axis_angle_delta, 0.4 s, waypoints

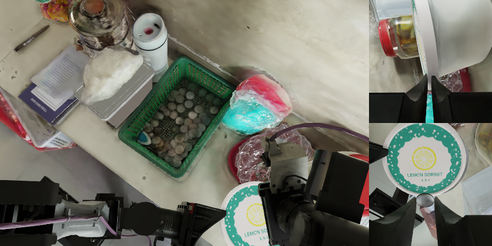R 257 -150 213, 17 18 -97, 71 -71 -1, 24. L 213 -70 105, 40 -88 -24, -9 22 -97, 4. Camera 169 -12 795, 24 18 -95, 57 -82 -1

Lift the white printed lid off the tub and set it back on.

right position: 0.0 0.0 0.0; rotation: 0.19 -0.78 0.59 0.1; gripper: 2.2
left position: 0.0 -0.1 5.6; rotation: -0.92 -0.24 0.32 1.6; gripper: 0.0
